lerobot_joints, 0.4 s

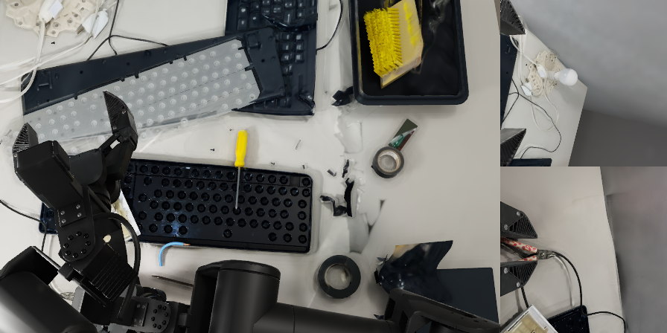R joints -24 -1 73 -99 -22 57 -3, 244 287 31, 18 69 -71, 97 -25 0, 28. L joints 10 26 -5 -141 52 38 55, 478 263 255, 91 23 -34, 29 -95 14, 106. Camera 152 45 1091, 26 -2 -96, -6 -100 0
{"right_j1.pos": -24.0, "right_j2.pos": -1.2, "right_j3.pos": 72.9, "right_j4.pos": -99.2, "right_j5.pos": -21.9, "right_j6.pos": 57.3, "right_j7.pos": -2.6, "right_grip.pos": 26, "left_j1.pos": 10.4, "left_j2.pos": 26.0, "left_j3.pos": -5.0, "left_j4.pos": -141.5, "left_j5.pos": 52.1, "left_j6.pos": 37.5, "left_j7.pos": 55.4, "left_grip.pos": 98}

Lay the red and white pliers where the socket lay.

{"right_j1.pos": -24.0, "right_j2.pos": -1.4, "right_j3.pos": 73.1, "right_j4.pos": -99.2, "right_j5.pos": -21.9, "right_j6.pos": 56.9, "right_j7.pos": -2.6, "right_grip.pos": 62, "left_j1.pos": 10.4, "left_j2.pos": 26.0, "left_j3.pos": -5.0, "left_j4.pos": -141.5, "left_j5.pos": 52.1, "left_j6.pos": 37.5, "left_j7.pos": 55.4, "left_grip.pos": 98}
